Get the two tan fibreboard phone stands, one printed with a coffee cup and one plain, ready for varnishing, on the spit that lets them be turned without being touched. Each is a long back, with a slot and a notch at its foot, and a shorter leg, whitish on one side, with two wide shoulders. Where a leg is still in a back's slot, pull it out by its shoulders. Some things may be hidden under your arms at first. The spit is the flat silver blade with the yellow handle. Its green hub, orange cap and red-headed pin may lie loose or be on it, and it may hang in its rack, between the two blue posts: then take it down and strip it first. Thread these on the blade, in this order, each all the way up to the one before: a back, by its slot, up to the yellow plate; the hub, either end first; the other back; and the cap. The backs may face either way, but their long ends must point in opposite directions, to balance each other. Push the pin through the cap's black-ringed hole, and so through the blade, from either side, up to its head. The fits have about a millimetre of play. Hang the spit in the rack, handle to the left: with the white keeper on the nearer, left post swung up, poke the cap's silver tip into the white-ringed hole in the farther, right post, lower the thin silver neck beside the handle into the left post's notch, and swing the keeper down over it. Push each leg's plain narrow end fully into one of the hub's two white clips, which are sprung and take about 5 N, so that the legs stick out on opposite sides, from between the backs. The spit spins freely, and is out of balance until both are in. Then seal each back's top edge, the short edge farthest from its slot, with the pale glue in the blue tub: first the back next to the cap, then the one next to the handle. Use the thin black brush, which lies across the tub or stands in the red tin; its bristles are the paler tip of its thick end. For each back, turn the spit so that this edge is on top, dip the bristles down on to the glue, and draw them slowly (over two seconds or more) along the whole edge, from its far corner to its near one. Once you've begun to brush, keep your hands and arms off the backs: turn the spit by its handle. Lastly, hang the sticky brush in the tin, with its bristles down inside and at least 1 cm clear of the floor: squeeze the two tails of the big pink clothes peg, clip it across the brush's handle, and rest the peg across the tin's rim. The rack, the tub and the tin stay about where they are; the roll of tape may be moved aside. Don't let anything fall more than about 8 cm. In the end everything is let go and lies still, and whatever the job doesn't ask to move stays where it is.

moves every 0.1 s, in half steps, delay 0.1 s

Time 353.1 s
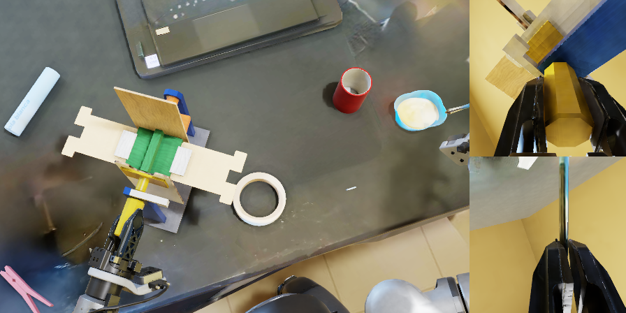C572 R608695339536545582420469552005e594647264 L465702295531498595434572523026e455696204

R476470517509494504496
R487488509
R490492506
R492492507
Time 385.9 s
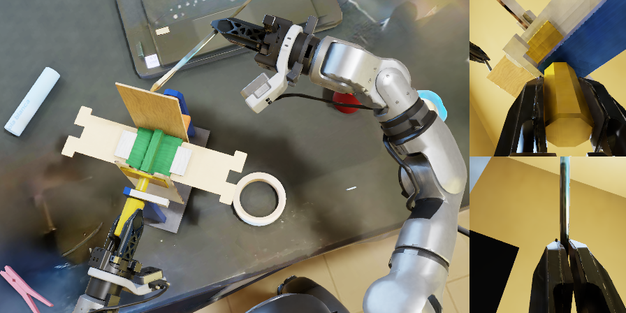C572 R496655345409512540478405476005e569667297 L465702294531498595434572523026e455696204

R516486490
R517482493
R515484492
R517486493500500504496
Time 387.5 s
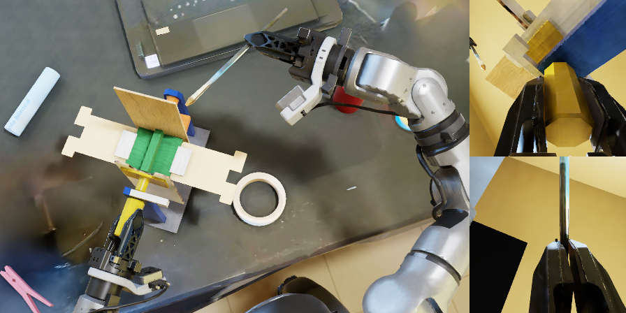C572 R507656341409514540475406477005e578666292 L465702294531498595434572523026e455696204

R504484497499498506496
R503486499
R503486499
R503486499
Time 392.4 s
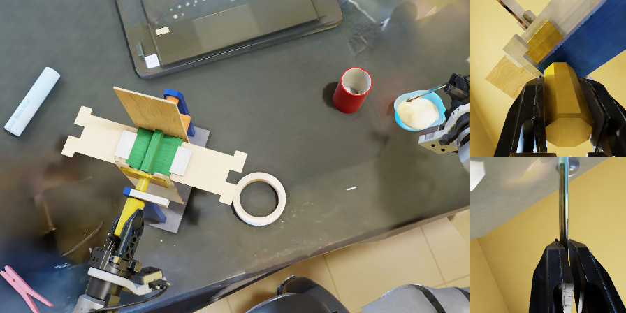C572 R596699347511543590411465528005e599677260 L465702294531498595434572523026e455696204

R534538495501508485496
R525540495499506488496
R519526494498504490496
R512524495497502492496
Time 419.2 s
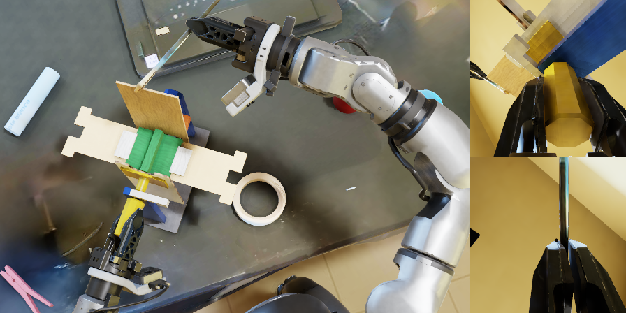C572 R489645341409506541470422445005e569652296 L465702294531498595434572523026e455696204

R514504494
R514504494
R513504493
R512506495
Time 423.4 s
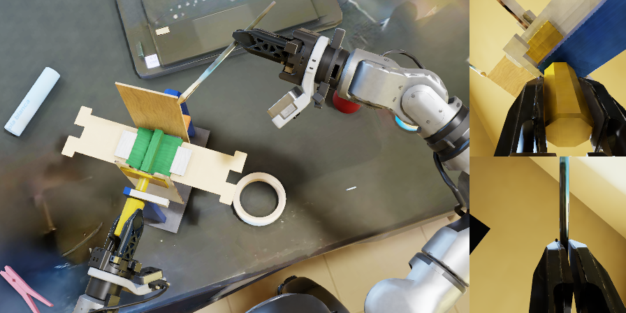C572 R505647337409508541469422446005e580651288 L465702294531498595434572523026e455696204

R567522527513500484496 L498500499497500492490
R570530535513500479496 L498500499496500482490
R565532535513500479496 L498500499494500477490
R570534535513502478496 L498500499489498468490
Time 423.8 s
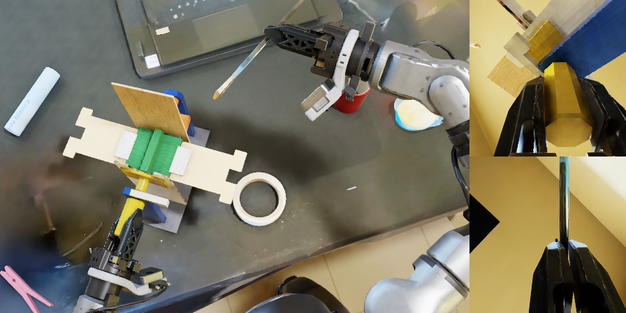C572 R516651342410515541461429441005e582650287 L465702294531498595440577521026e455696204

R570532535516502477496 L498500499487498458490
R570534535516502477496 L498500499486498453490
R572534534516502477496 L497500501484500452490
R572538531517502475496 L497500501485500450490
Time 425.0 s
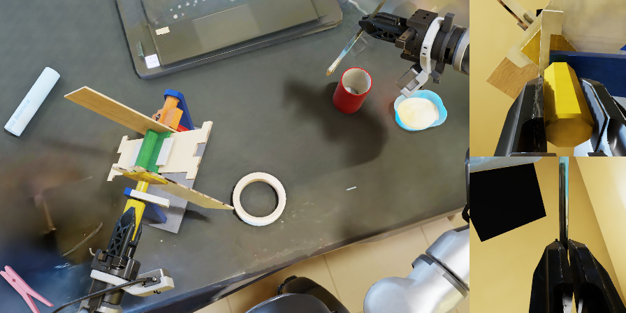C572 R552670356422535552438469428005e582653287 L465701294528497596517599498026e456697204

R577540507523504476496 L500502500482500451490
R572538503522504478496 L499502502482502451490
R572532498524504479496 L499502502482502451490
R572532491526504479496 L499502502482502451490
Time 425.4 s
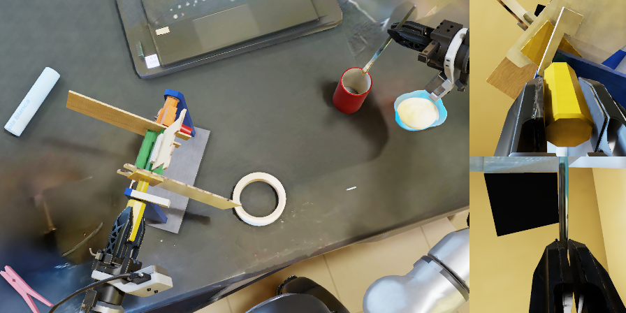C572 R564679357429539558433485427005e585655286 L465701294528497596544589490026e457698204

R571530488526504479496 L500502500483502453490
R565528481527504482496 L500502500483502453490
R562528475527506482496 L500502500481502453490
R560526470526506484496 L500502500481502453490
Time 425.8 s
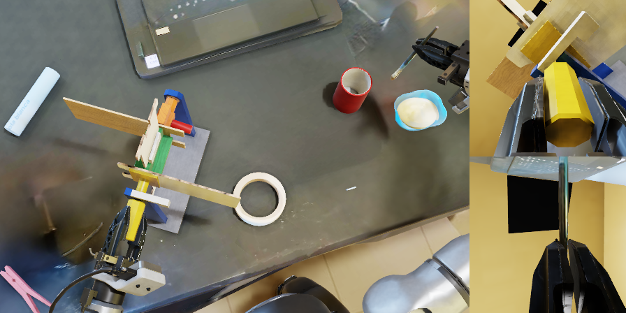C572 R576687353435540565430501429005e588657282 L465701294527497596567572483026e458698203

R554524464527506487496 L500502500482502451490
R553526457525508486496 L500502500480502450490
R547524456522508487496 L500502500482502455490
R537526462519508489496 L500502500481504448490
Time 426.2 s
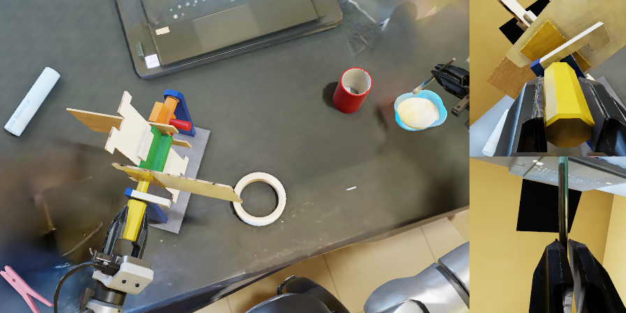C572 R584694346441536572427514433005e591658279 L465700294526498597586547478026e458699203

R532536467516506490496 L497500501480504441490
R523530476508504493496 L498502499484504456490
R518532487505502494496 L500500500484504456490e507508499
R514532494504502493496 L498500499482504455490e509508500
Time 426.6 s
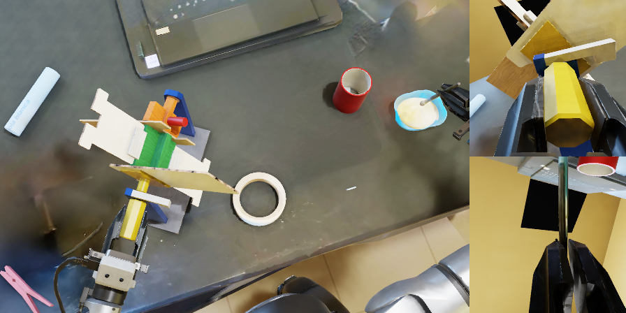C572 R587699343443531576426519436005e592661278 L465700294525499597595518475026e459699202

R515534492500502491496 L498500499483504458490
R516526495500500491496 L499500497485504463490
R514524494500500491496 L499500497487504467490
R513526493499500493496 L499502497489504468490
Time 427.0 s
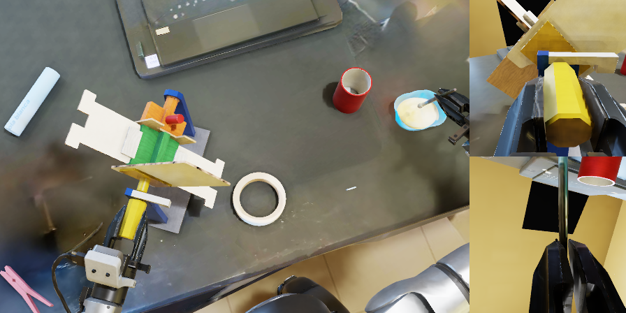C572 R587704343443530577425520437005e592666278 L465700294525500597597495475026e460700202

R514518494500500491496 L499502497489504472490
R514516494498500490496 L498500499493504479490
R513516493497498492496 L498500499488504470490
R512518495497498492496 L498500499486504457490
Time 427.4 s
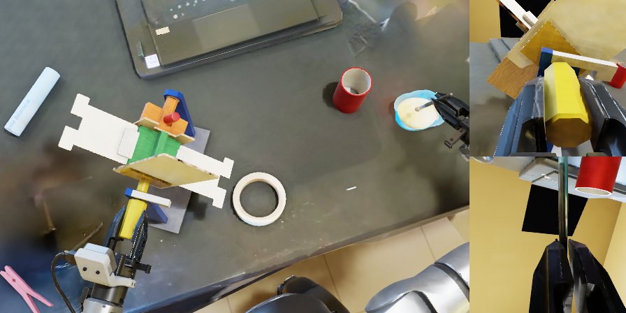C572 R588707343444530577425520437005e592670278 L465700294525500597594474476026e460700203

R512518495499500493496 L498500499486504457490
R513508497499500493496 L498500499483504449490
R511500496499500493496 L498500499480504441490
R512500495499500493496 L498502499483506445490
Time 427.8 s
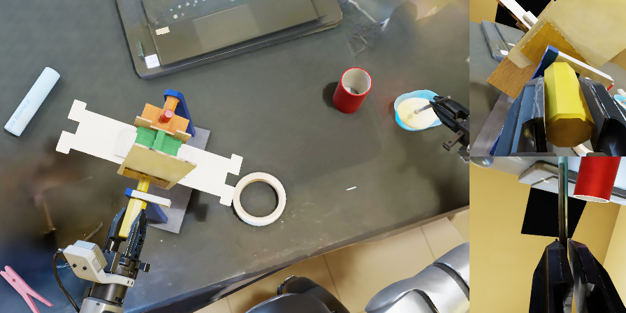C572 R588710342444531577425520437005e591672278 L465700295525502597581445480026e460701203

R510500494499500493496 L497500496487504453490
R510500494499498493496 L499500497493504474490
R510502494499498493496 L499500497496504489490
R510502494497498492496
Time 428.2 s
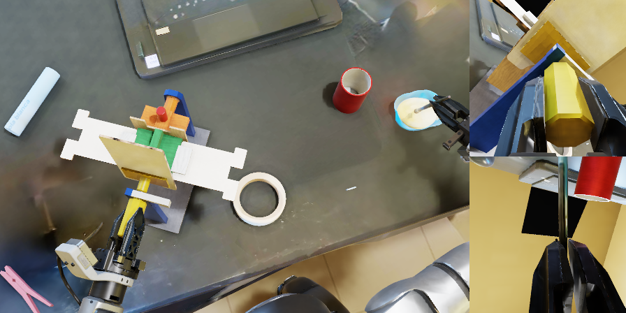C572 R588710342443530577425521437005e591672278 L465700295526502597568429483026e460701204

R510502494498500495496
R510500494498500495496
R510500494499500493496
R509500496499500493496
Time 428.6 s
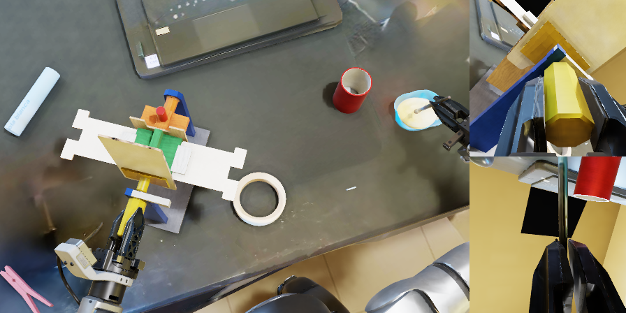C572 R587710342443530577425520437005e591672278 L465700295526502597568429483026e460701204

R512500495497498492496
R512502495497498492496
R512500495497498492496
R509500496499500493496
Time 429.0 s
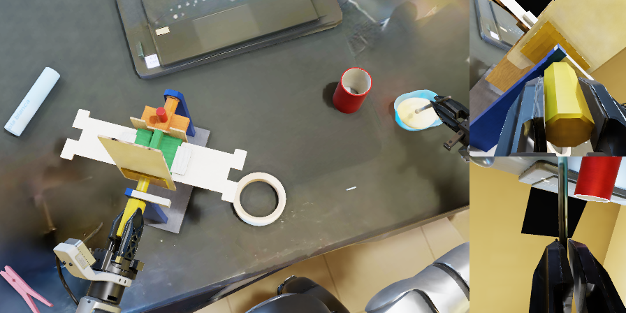C572 R588710342444531577425521437005e591672278 L465700294527502596568429482026e459701204

R507502495498500495496
R507500495498498495496
R510500494499498493496
R510500494499498493496
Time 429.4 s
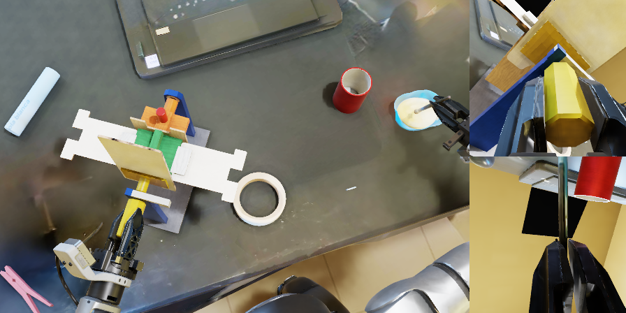C572 R588710342443531577425520437005e591672278 L465700294527502596568429482026e459701204

R509500496499500493496
R509500496499500493496
R510502494499498493496
R510502494497498492496
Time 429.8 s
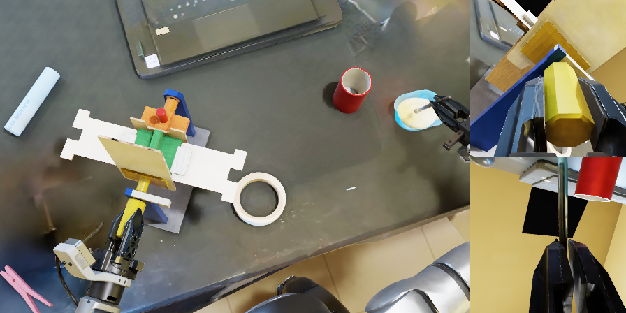C572 R588710342444530577425520437005e591672278 L465700294527502596568429482026e459701204

R510500494497498492496
R510500494496500494496
R509500496499500493496
R510502494499498493496
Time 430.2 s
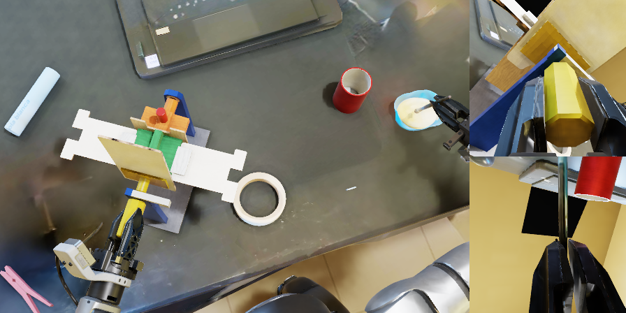C572 R588709343444530577425520437005e591672278 L465700294527502596568429482026e459701204

R510502494497498492496
R508502493497498492496
R510500494499500493496
R510502494499498493496
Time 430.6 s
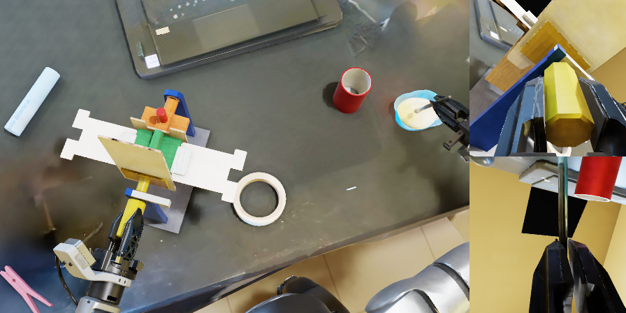C572 R588709343444530577425520437005e591672278 L465700294527502596568429482026e459701204

R510502494497498492496
R510502494497498492496
R510502494496500494496
R509502496499498493496
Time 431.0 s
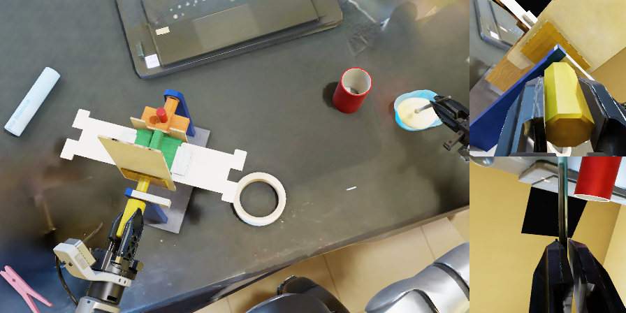C572 R588710342444530577425520437005e591672278 L465700294527502596568429482026e459701204

R509502496499498493496
R510500494499498493496
R509500496498500495496
R509500496498500495496
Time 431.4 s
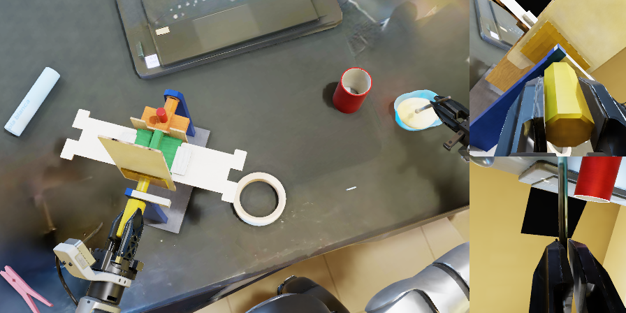C572 R588710342443530577425520437005e591672278 L465700294527502596568429482026e459701204

R509500496499500493496
R509498496499500493496
R510504494497498492496
R510512494497498492496
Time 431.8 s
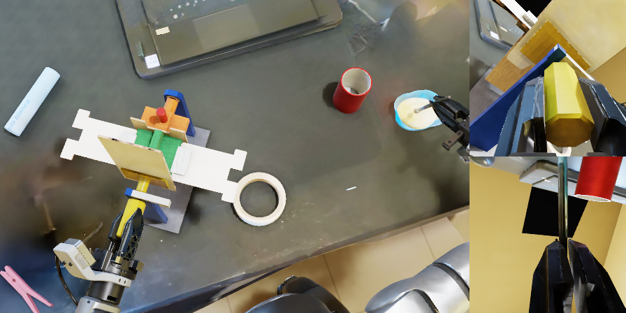C572 R588710343444530577425520437005e591673278 L465700294527502596568429482026e459701204

R510514494497498492496
R510516494497498492496
R509512496499498493496
R509514496499500493496
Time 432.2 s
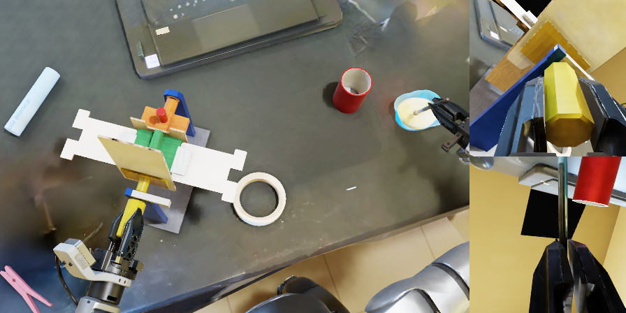C572 R588712342443531576425520437005e591675278 L465700294527502596568429482026e459701204

R511510496498500495496
R511508496499500493496
R511508496499498493496
R507508495498498495496
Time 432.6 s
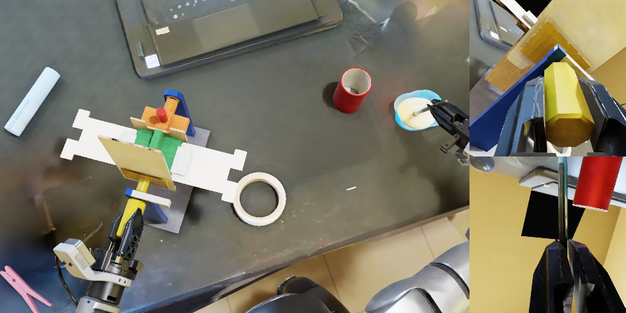C572 R588713343444530577425521437005e590677278 L465700294527502596568429482026e459701204

R507510495496498494496
R508510493496498494496
R508512493496498494496
R500500500500500500496
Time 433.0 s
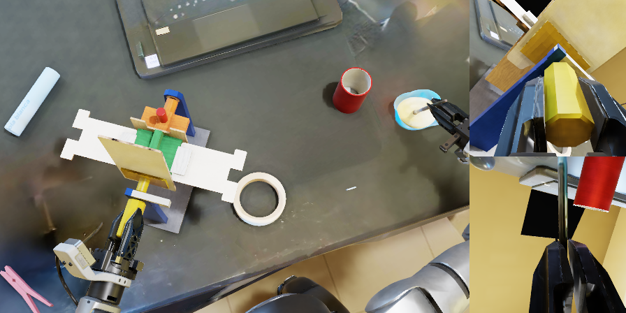C572 R588714343444529577425522437005e590678278 L465700294527502596568429482026e459701204

hold
hold
R506502496
R507502495498498495496
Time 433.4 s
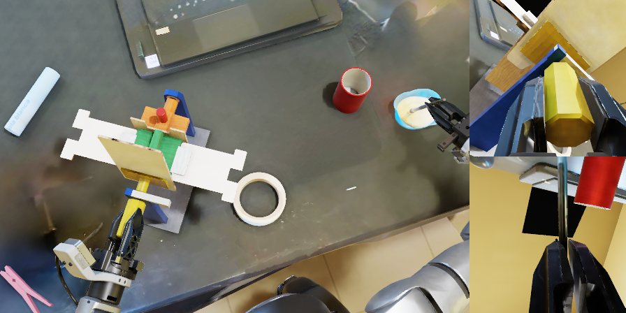C572 R587713343444528578424520438005e589679278 L465700294527502596568429482026e459701204

R506502496
R506502496
R506502496
R506502496
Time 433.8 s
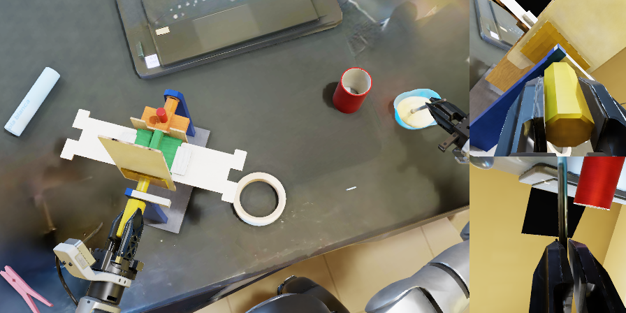C572 R587714343443528577425521437005e589678278 L465700294527502596568429482026e459701204

R504496496
R504490497
R504472496
R503458495499498493496
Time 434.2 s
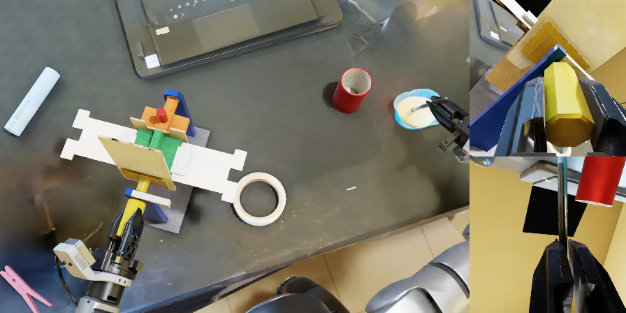C572 R588711344444527578424520438005e590675278 L465700294527502596568429482026e459701204

R500442496498498495496
R496440496
R483434507495492502496
R473428518495488506496
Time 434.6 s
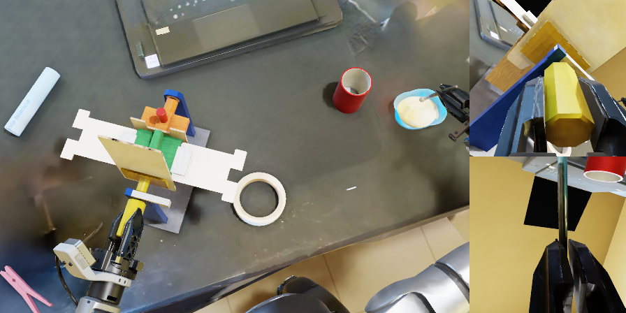C572 R587699345443527577425521437005e591664279 L465700294527502596568429482026e459701204

R456424529491482509496
R449420535488480510496
R441420533485480513496
R439420528480480513496
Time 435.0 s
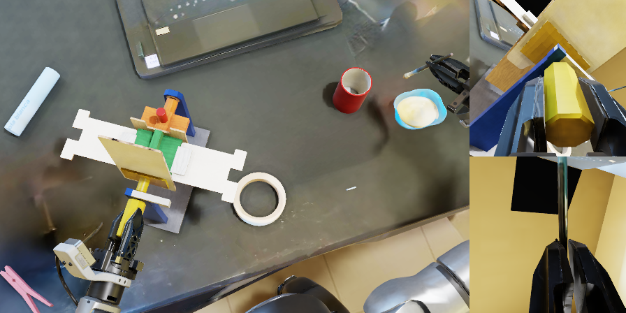C572 R576683351431524569432512428005e589657281 L465700294527502596568429482026e459701204

R433422518478480513496
R429428512475482514496
R422438499470482516496
R415440491467482517496
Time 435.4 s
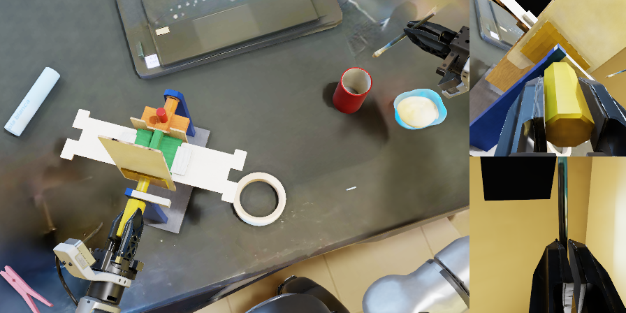C572 R562668355421522557441496419005e586654283 L465700294527502596568429482026e459701204

R410446479464482518496
R407450471462482517496
R412462465465484516496
R420470462469486513496
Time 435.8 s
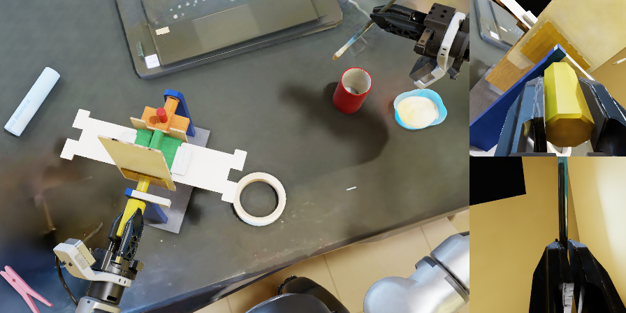C572 R548658352414522546450477417005e584651285 L465700294527502596568429482026e459701204

R429476462473488513496
R428468460476488517496
R426468456476488517496
R425468453476488517496
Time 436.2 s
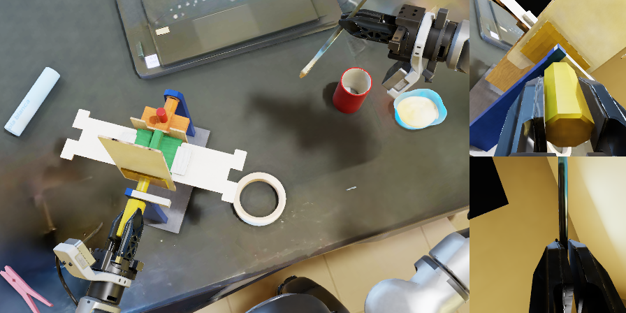C572 R535653345409521537458457420005e583649285 L465700294527502596568429482026e459701204

R425470449478490518496
R424472446477490520496
R426470443477490520496
R428472444477490520496
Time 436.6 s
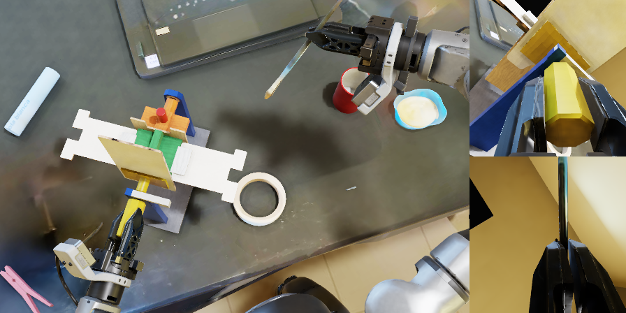C572 R523650338407518531465443426005e583648284 L465700294527502596568429482026e459701204

R428472442477490520496
R437474448481492520496
R444474452482494518496
R452476458486496515496
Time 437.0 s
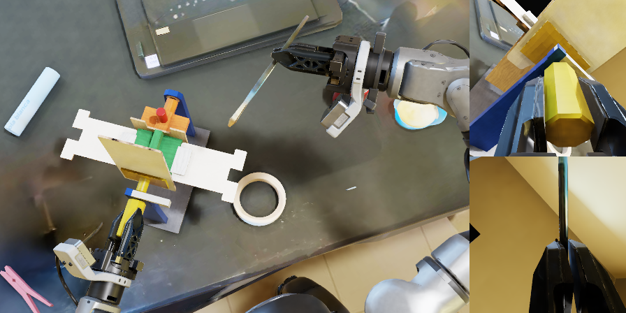C572 R514648330404514526472432433005e584648284 L465700294527502596568429482026e459701204

R455478460486496515496
R470482474492498512496
R475484479493498510496
R479486480494498508496
